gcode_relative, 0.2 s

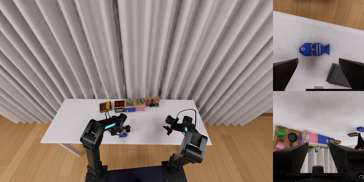R 295 -272 138, 52 56 -65, -72 69 1, 42. L 283 106 57, 6 -3 -100, -13 99 -3, 82. Camera -112 -5 1016, 68 -4 -73, -6 -100 0

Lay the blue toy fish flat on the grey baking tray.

T1 G91 G1 X0.4 Y-12.2 Z4.3 A-0.4 B0.1 C-1.7 S43.2
T2 G91 G1 X0.2 Y-5.1 Z-2.7 A0.0 B1.1 C0.1 S83.2
